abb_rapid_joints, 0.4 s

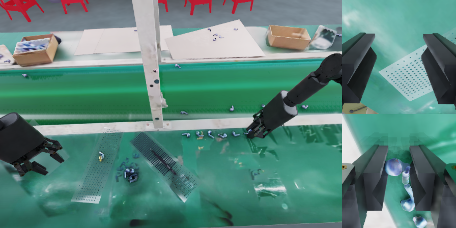R joints -33 73 76 -38 32 93 97, 643 -357 23, 4 19 -98, -98 20 0, 17. L joints -132 -72 134 -103 -51 117 -104, 479 332 102, -6 -6 -100, 73 -68 0, 38. Torso joints 111. Base. Camera 308 -45 613, 58 1 -81, 1 -100 -1
T_ROB_R: MoveAbsJ [-32.8,73.0,75.6,-38.2,32.2,92.9,97.4], vmax, fine, tool0;
T_ROB_R: g_MoveTo 17.4;
T_ROB_L: MoveAbsJ [-131.8,-71.6,133.9,-103.1,-51.1,116.9,-103.6], vmax, fine, tool0;
T_ROB_L: g_MoveTo 38.3;
Set_torso [111.3];
Set_base [0.0,0.0,0.0];

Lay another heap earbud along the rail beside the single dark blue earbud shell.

T_ROB_R: MoveAbsJ [-33.0,73.0,75.7,-37.9,32.2,92.4,97.2], vmax, fine, tool0;
T_ROB_R: g_MoveTo 13.3;
T_ROB_L: g_MoveTo 39.7;
